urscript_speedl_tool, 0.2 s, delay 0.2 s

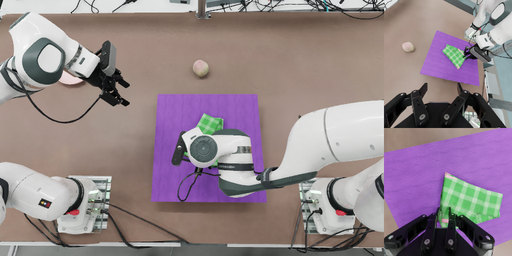R 24 916 175, 0 99 12, 30 -11 95, 28. L -239 727 364, 54 83 -15, 14 -26 -95, 84. Camera 1042, -2 95 32, 100 2 0

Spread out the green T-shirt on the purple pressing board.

speedl(in_tool([0.000, 0.000, 0.000, 0.00, 0.00, 0.00]), a=5) # right
rq_move(177) # right
speedl(in_tool([0.000, 0.000, 0.000, 0.00, 0.00, 0.00]), a=5) # left
rq_move(14) # left
